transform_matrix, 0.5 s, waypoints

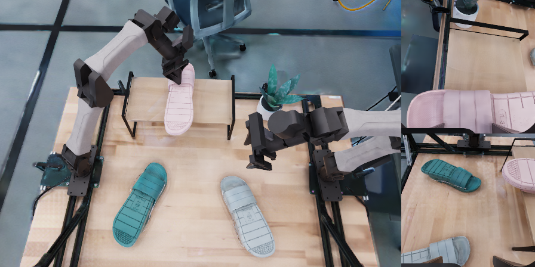R -13 -127 264, -3 73 -68, 100 4 0, 73. L 316 107 212, -16 -60 -79, -98 -1 20, 63. Camera -314 23 1041, 43 0 -90, 2 -100 1
right matrix: -0.027 0.999 -0.030 -0.013 0.680 0.040 0.732 -0.127 0.732 -0.001 -0.681 0.264; gripper: 0.073
left matrix: 0.123 -0.980 -0.156 0.316 -0.802 -0.005 -0.597 0.107 0.584 0.199 -0.787 0.212; gripper: 0.063

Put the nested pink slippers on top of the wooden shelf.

right matrix: -0.027 0.999 -0.030 -0.013 0.681 0.040 0.731 -0.127 0.732 -0.001 -0.681 0.264
left matrix: 0.126 -0.974 -0.187 0.312 -0.799 0.011 -0.601 0.106 0.588 0.225 -0.777 0.208; gripper: 0.045
